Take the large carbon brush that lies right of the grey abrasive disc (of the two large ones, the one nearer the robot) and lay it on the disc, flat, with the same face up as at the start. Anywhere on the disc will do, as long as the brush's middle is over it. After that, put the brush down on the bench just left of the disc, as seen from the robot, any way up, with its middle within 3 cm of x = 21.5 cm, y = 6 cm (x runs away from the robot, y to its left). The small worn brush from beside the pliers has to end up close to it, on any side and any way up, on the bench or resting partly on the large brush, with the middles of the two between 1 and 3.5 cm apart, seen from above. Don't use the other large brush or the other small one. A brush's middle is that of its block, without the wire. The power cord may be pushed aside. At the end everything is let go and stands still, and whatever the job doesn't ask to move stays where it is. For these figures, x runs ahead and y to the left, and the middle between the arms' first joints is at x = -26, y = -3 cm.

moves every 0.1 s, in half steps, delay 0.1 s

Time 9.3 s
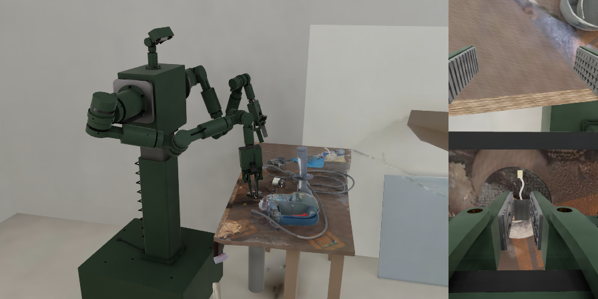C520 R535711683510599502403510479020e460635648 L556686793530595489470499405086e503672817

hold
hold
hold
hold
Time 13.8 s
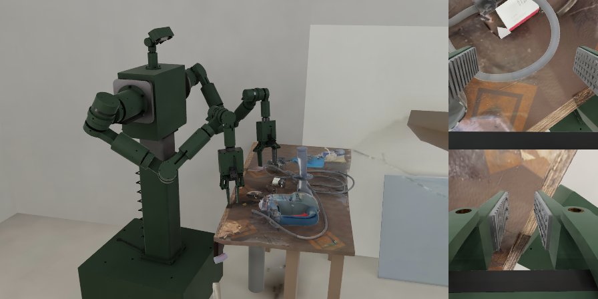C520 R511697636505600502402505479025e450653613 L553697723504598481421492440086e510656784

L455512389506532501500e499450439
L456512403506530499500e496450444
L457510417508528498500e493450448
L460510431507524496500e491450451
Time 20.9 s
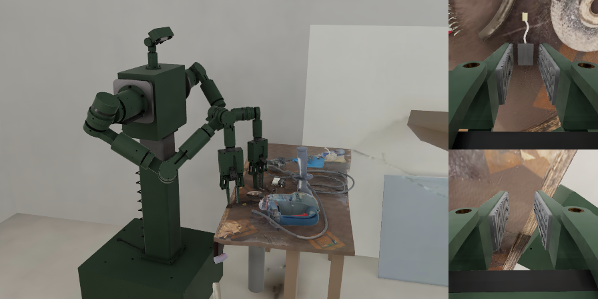C520 R511697636505600502402505479025e450653613 L542711704504600496426500432025e513645774

hold
L500490502
L500480502
L500450498500500500507
L500422498500500500507
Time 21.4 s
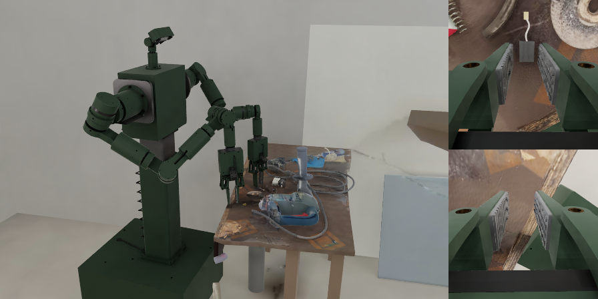C520 R511697636505600502402505479025e450653613 L542706705504600497426500433026e513644774

L502450498500500498505
L502488498
hold
hold
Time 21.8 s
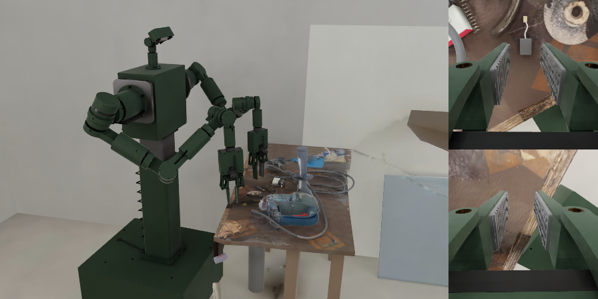C520 R511697636505600502402505479025e450653613 L542700704504600496426501433030e514641772

hold
L502502500500496500500e500500500
L506506501502490498500e497502497
L510510500503482493500e492504493
L514516499504474489500e490506492
L518520500503470487500e488506490
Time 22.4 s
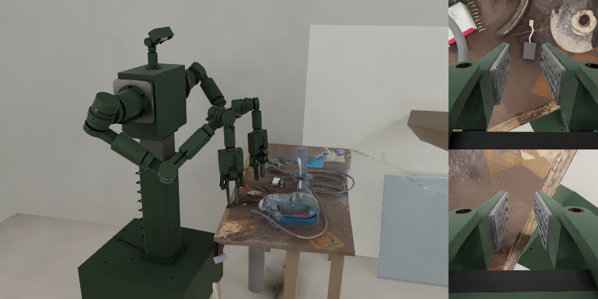C520 R511697636505600502402505479025e450653613 L544702704510600499436506423030e513641771

L522520499502464483500e485508487
L524518499502460479500e482506485
L526516496499460478500e480506484
L527514494497458476500e478506482
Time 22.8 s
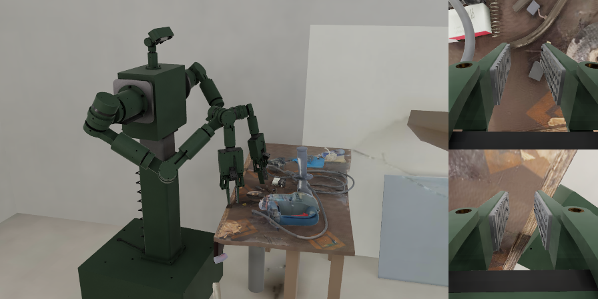C520 R511697636505600502402505479025e450653613 L550705704525597505464514408030e509643768

L527508492494458475500e478504482
L525504493492462473500e480504484
L524500489490466473500e481506486
L522496487491468475500e480502484
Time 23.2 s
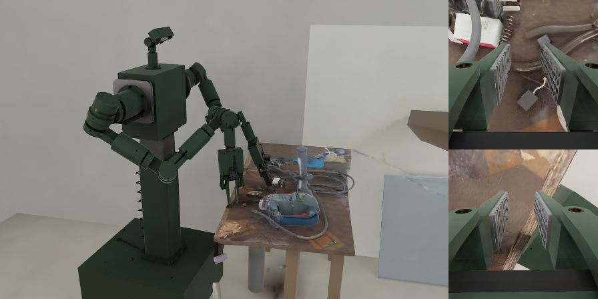C520 R511697636505600502402505479025e450653613 L556706702540591509493513401030e505644765

L518492488489472478500e481502486
L515490486488478480500e484504491
L512492489490482482500e488504492
L508494492493486487500e490502494
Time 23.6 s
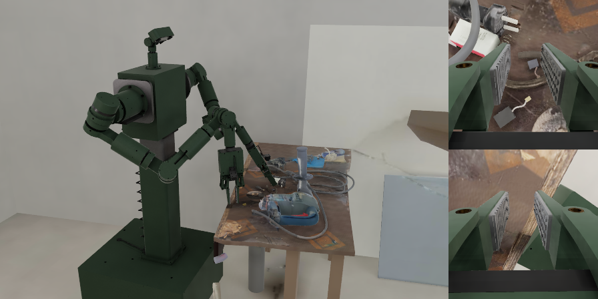C520 R511697636505600502402505479025e450653613 L560704699554583511516503401030e501645763

L505496495494492493500e495500497
Le498502500
hold
hold
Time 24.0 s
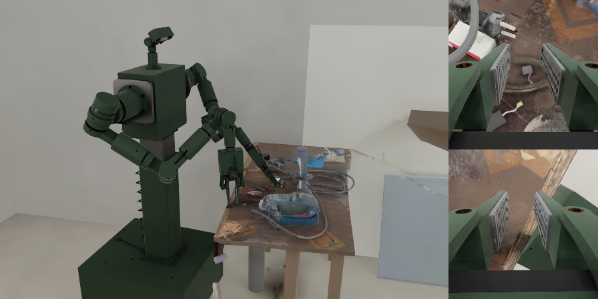C520 R511697636505600502402505479025e450653613 L561703699557582511519500402030e500645762

hold
hold
L500504498500498502469
L500504498499496504469
L502502500498494502481
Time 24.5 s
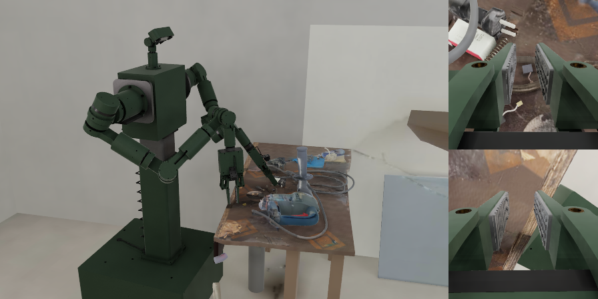C520 R511697636505600502402505479025e450653613 L560704699555582511520500402010e500644761

L502504500498494502500e485496487
L502504498499496504500e485496487
L498506498499496504500
hold
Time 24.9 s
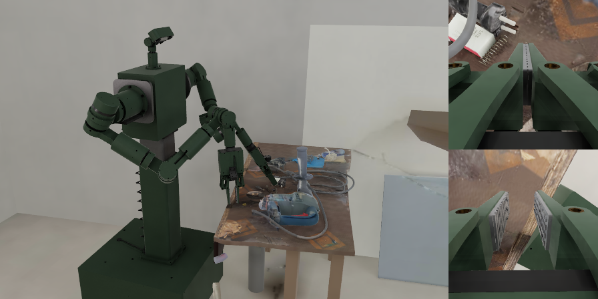C520 R511697636505600502402505479025e450653613 L561705698553584513524500403000e498643759

L500502500498496502500
L500504500499494504500
L502504500499494504500
L502504500499494504500
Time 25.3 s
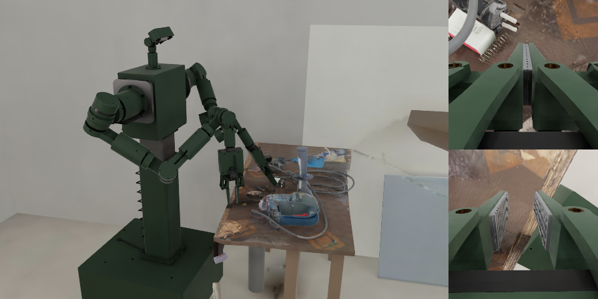C520 R511697636505600502402505479025e450653613 L561706698550585514527500404000e498641758

Re500500502 L500500500e505486495
L500500498500496500500
L502502500500494502500
L500502500
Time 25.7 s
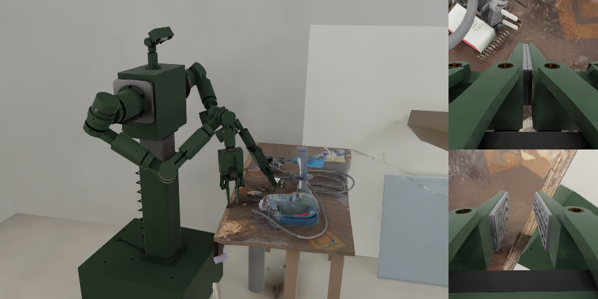C520 R511697636505600502402505479025e450653613 L561707698548586516530500405000e498638757

L500502500
L500504500
L500506500
L500506500
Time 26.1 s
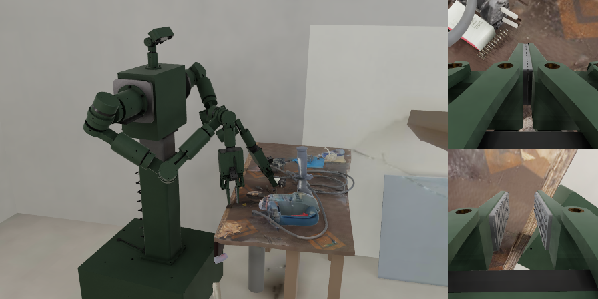C520 R511697636505600502402505479025e450653613 L561707698547587516531501405000e498637756

L500504500
L500504500
L500504500
hold
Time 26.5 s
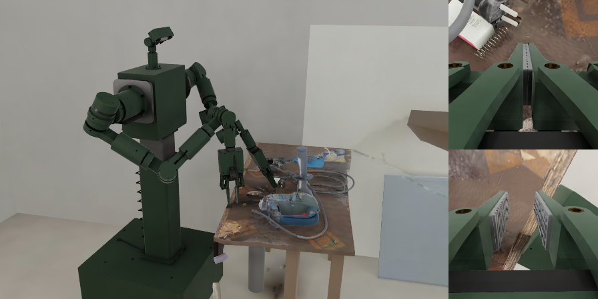C520 R511697636505600502402505479025e450653613 L561708698547587516531501405000e498637756

L500502500
L500504500
L500506500
L500506500
L500504500
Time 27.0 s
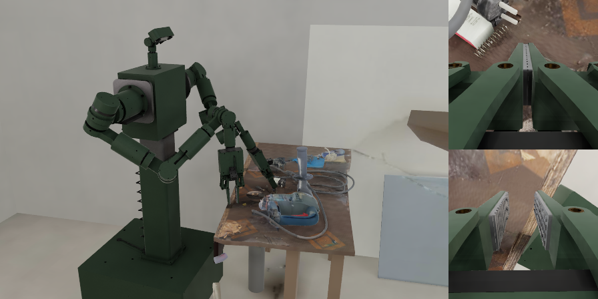C520 R511697636505600502402505479025e450653613 L561709698547587516531501405000e498637756

L500504500
hold
L500502500
L500502500
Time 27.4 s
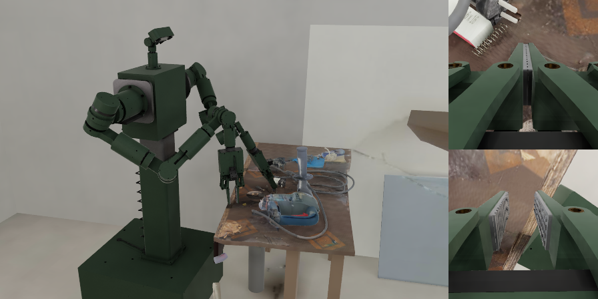C520 R511697636505600502402505479025e450653613 L561710698547587516531501405000e498637756

L500502500
Re500498500 Le508504507
L500502500
L502502502
L500504500
hold
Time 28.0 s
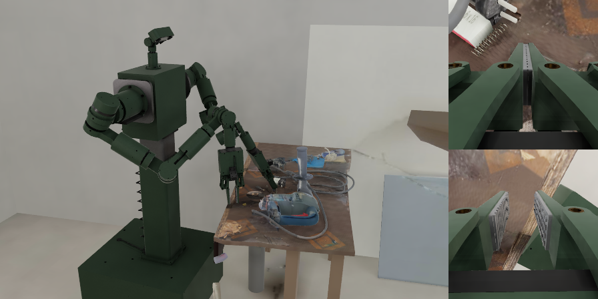C520 R511697636505600502402505479025e450653613 L561710698547587516531500405000e498637756

L500500500
hold
L500500500
hold
hold
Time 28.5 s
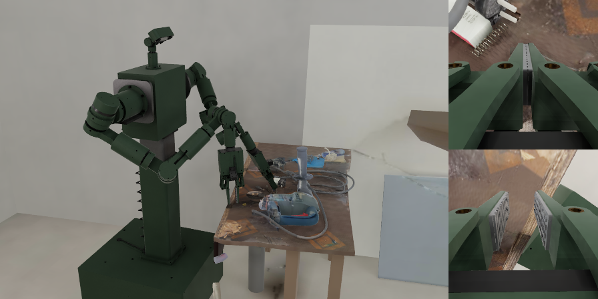C520 R511697636505600502402505479025e450653613 L561710698547587516531500405000e498638756

hold
L498500502500504498500
L497500507500508498500e503536522
L500504508500508500500
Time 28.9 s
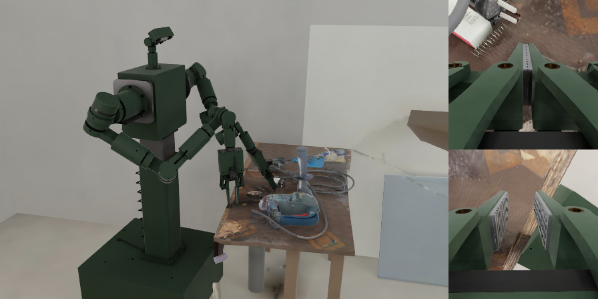C520 R511697636505600502402505479025e450653613 L561710699548586515529500404000e499639757

L499502506500508500500
L499500504500508500500
L497500505500508500500
L497500507500506500500
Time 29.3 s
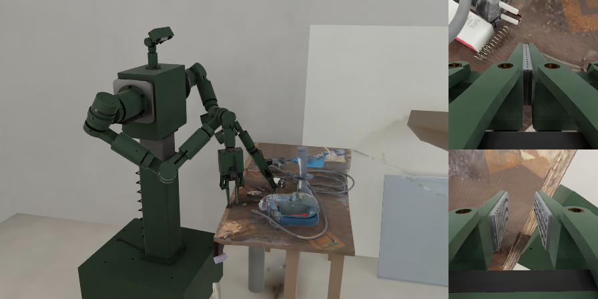C520 R511697636505600502402505479025e450653613 L561710700549586512524500403000e500644761

L499502506500506500500
L499500504500508500500e492524512
L497500503e487520507
L495502503
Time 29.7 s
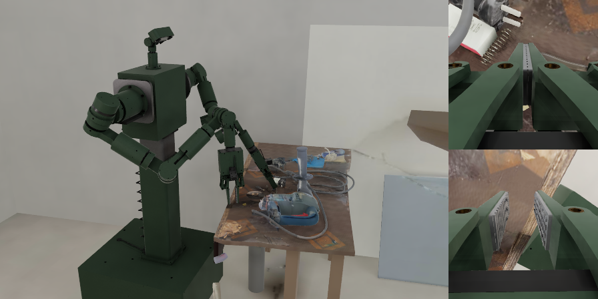C520 R511697636505600502402505479025e450653613 L561710700549586510520500402000e499647763

L497500505500506500500
L497500507500508500500
L497500507500506500500
L497500507500506500500
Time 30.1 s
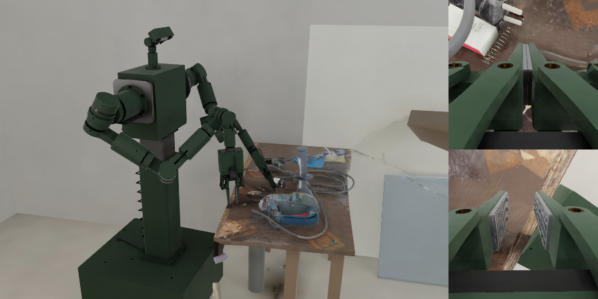C520 R511697636505600502402505479025e450653613 L560710701549587508516500401000e499650765

L497500505
Le491512504
Le490510502
hold
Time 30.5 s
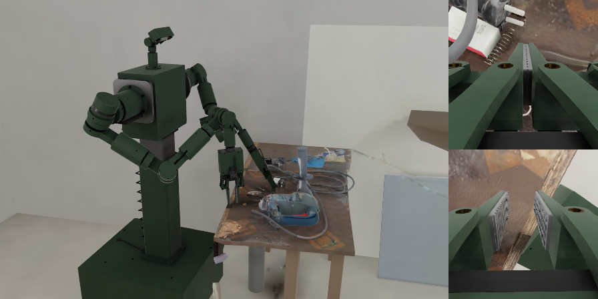C520 R511697636505600502402505479025e450653613 L560710702550587507514500401000e499651766

hold
L500500500
hold
L498498500
L498496502
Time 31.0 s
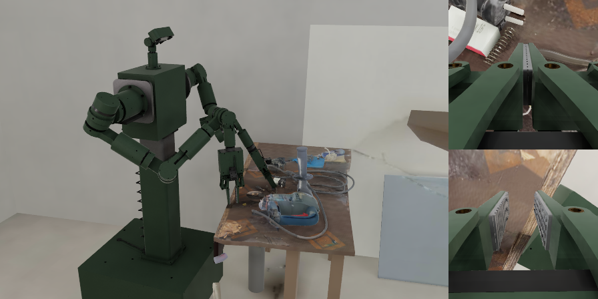C520 R511697636505600502402505479025e450653613 L560710702550587507514500401000e498651766

hold
hold
hold
hold
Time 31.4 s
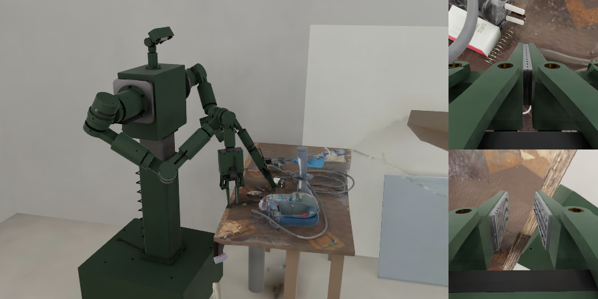C520 R511697636505600502402505479025e450653613 L560710702549587507514500401000e498651766

hold
hold
L500494500
L500490500
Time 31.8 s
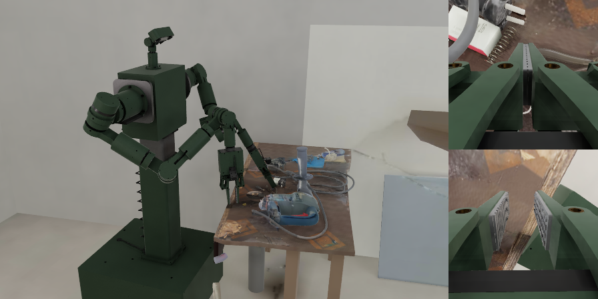C520 R511697636505600502402505479025e450653613 L560710702549587507514500401000e498651766

L500486498500500500528
L500484498500500500528
L502486500500500500524
L502488500500500500506
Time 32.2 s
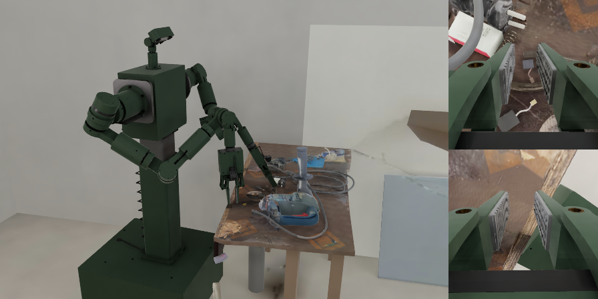C520 R511697636505600502402505479025e450653613 L560707702549587508514500401024e499651765

L500492498
hold
hold
hold
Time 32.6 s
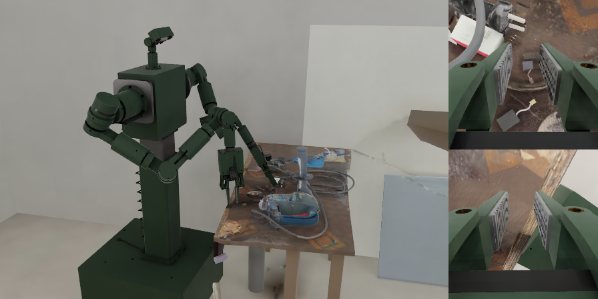C520 R511697636505600502402505479025e450653613 L560706702549587508514500401027e499650765

L500502498501502496500
L502506498500502490500
L500508500499502488500
L500508500502502489500
L500512500
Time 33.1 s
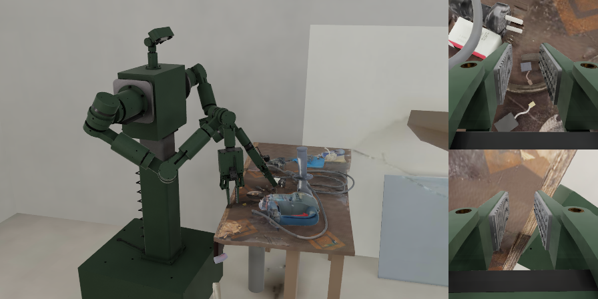C520 R511697636505600502402505479025e450653613 L560707701556583507513500401027e497653766

L498516500e481512498
L500512500e479510496
L496510501
L498510500
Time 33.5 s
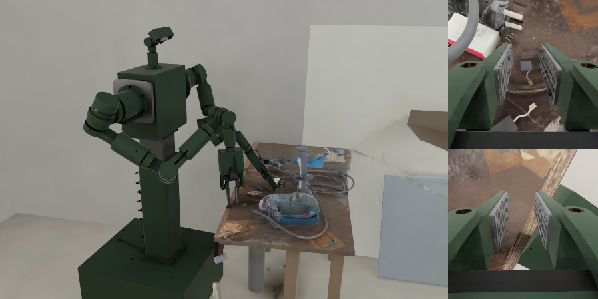C520 R511697636505600502402505479025e450653613 L560709701557582507513500401027e495655766

L500510500
L500506500
L500502500500500500495
L500502500500500500495
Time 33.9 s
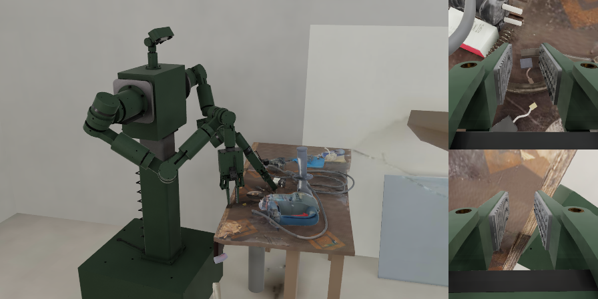C520 R511697636505600502402505479025e450653613 L560711701557582507512500401027e494655766

L500502500500500500495
L500500500500500500495
L500500500500500500495
L500500500500500500495
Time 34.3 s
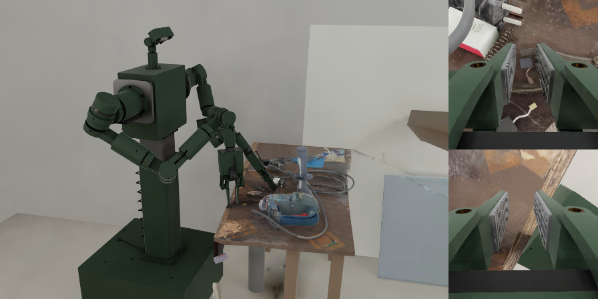C520 R511697636505600502402505479025e450653613 L560711701557582507512500401016e494655766

L500500500500500500495
L500500500500500500495
L500500500500500500495
hold
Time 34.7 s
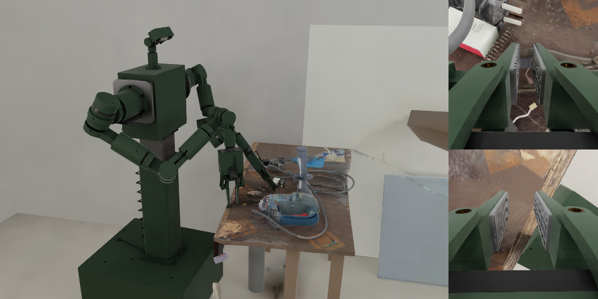C520 R511697636505600502402505479025e450653613 L560711701557582507512500401012e494655766

hold
hold
L500492500
L500484500
L500474500e492496492
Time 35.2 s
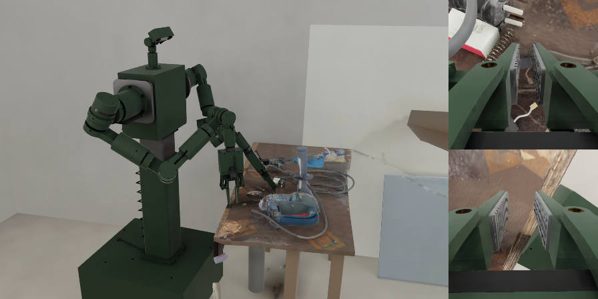C520 R511697636505600502402505479025e450653613 L560710702557582507513500401011e494655766

L500468500e494494491
L498482498
L502494498
hold
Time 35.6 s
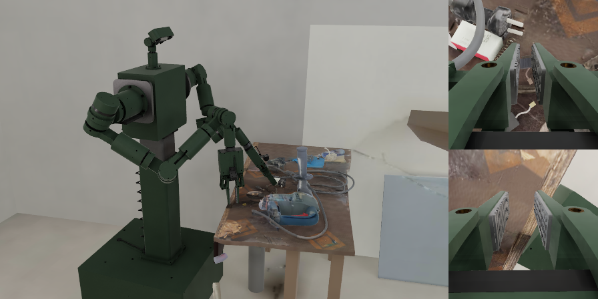C520 R511697636505600502402505479025e450653613 L560705702557582507513500401011e494654765

hold
hold
L488500501
L476500503
L472502504
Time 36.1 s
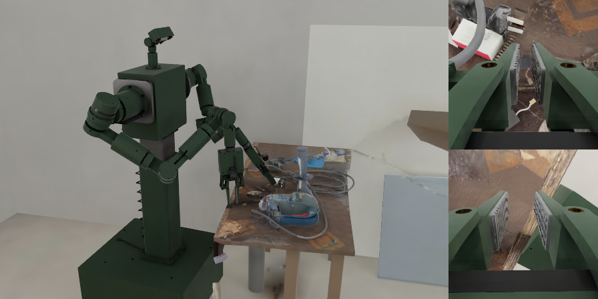C520 R511697636505600502402505479025e450653613 L559705702557582507512500401011e493655765

L478502503
L478502503
L474502504
L474502504
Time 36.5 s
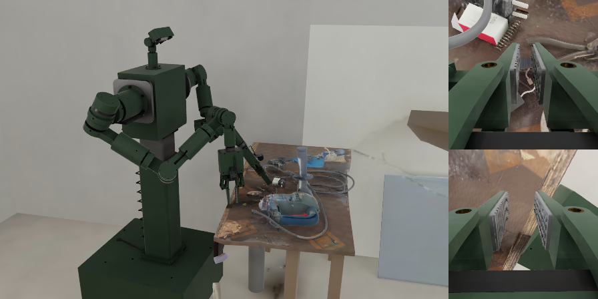C520 R511697636505600502402505479025e450653613 L553705702557582507512500401011e490657766

L474502504
L472502504e473514498
L476502503e473512498
L474506502
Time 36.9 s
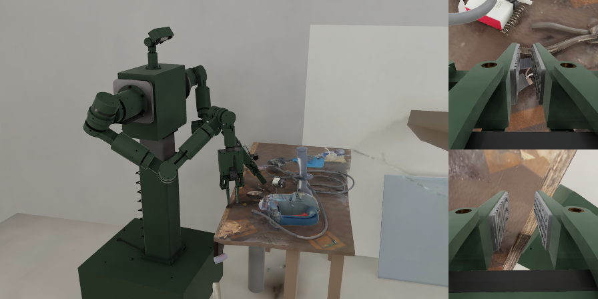C520 R511697636505600502402505479025e450653613 L547705703557582507512500401011e486660766

L474504502
L472506504
L472506504
L474506504
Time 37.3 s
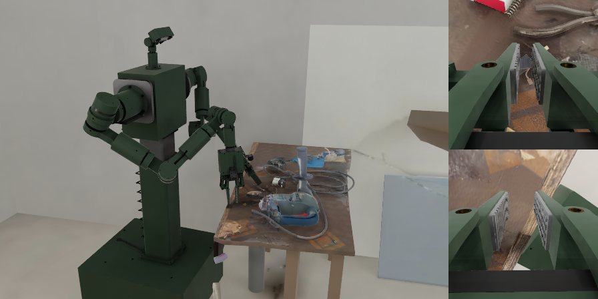C520 R511697636505600502402505479025e450653613 L541706704557582507512500401011e482662766

L478506503e471510498
L482512502e469512501
L482522502
L488518503
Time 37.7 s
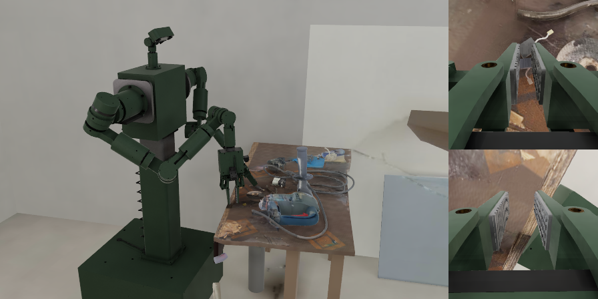C520 R511697636505600502402505479025e450653613 L537709704557582507512500401011e478664767

L495510503
L498506500
L500504500500500500511e487502497
L500502500500500500511e487502497
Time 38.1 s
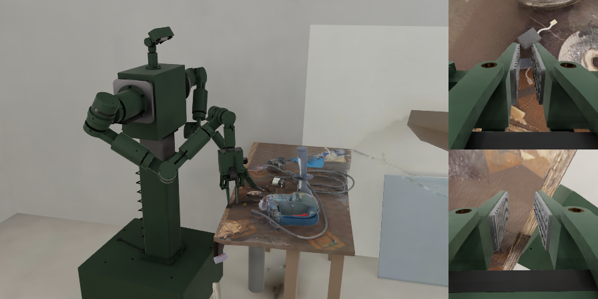C520 R511697636505600502402505479025e450653613 L536710705557582507512500401012e477665767

L498502500500500500509
hold
hold
hold
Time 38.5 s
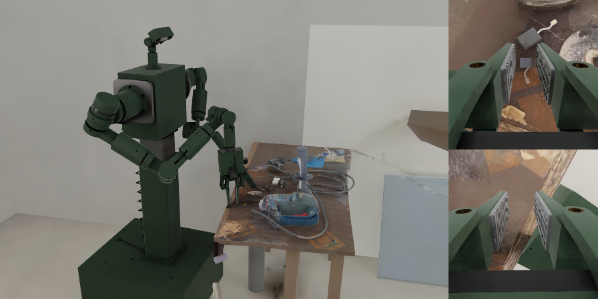C520 R511697636505600502402505479025e450653613 L536711705557582507512500401021e476665767

hold
L500490500
L500480500
L502458498500500500539
L502438498500500500539
Re500500502 L500462498500500500528e510486490
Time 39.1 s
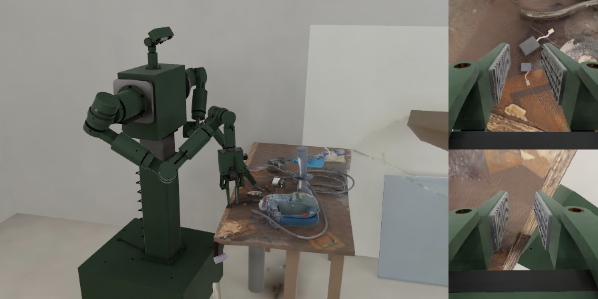C520 R511697636505600502402505479025e450653613 L536702705557582507512500401051e476663765

L500470498500500500509
Re500500500 L502478500e513492495
L502474498
L502478502
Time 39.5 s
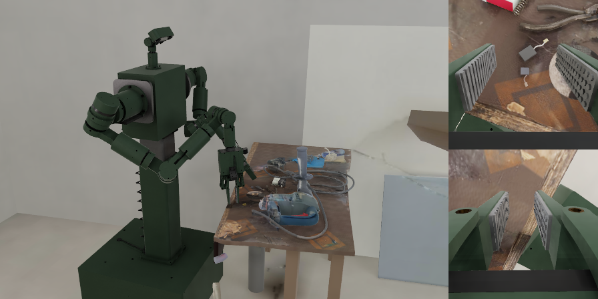C520 R511697636505600502402505479025e450653613 L536697705557582508513500401059e478661763

L502492498
hold
hold
hold
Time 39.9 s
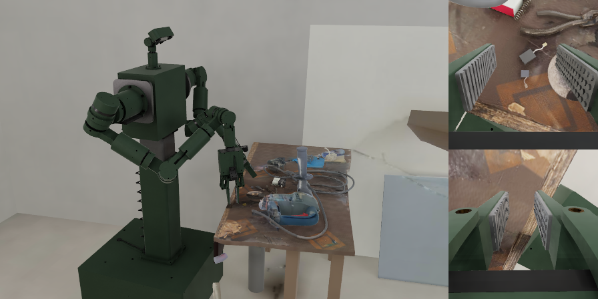C520 R511697636505600502402505479025e450653613 L536696705557582507513500401059e479660763

hold
hold
hold
hold
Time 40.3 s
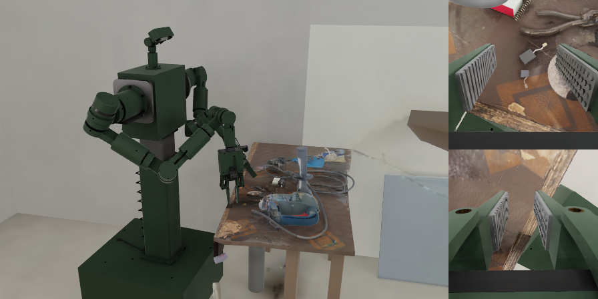C520 R511697636505600502402505479025e450653613 L536696705557582507513500401059e479660763

hold
hold
hold
hold
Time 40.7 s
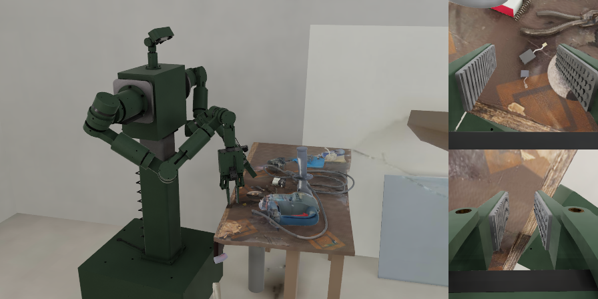C520 R511697636505600502402505479025e450653613 L536695705557582507513500401059e479660763

hold
hold
